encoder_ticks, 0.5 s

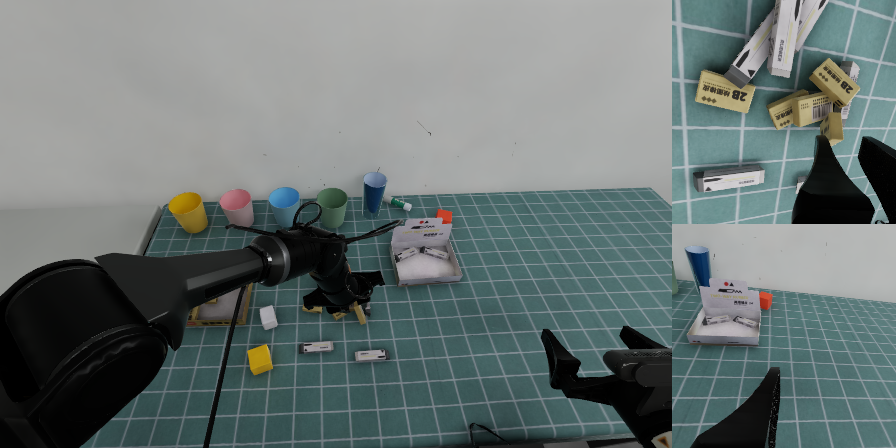R joints -5 1 0 -1 23 -7, 177 -318 177, 93 -10 -35, -5 -99 15, 100. L joints -41 109 -71 -12 39 -42, 297 2 65, 11 -33 -94, 14 -93 34, 29. Camera 25 49 603, 66 -3 -75, -3 -100 1
1994,2055,2053,2037,2305,1969,100,1585,3291,1236,1914,2490,1569,29

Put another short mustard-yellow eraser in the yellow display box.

1994,2055,2053,2037,2305,1969,100,1629,3366,1162,1810,2573,1685,28
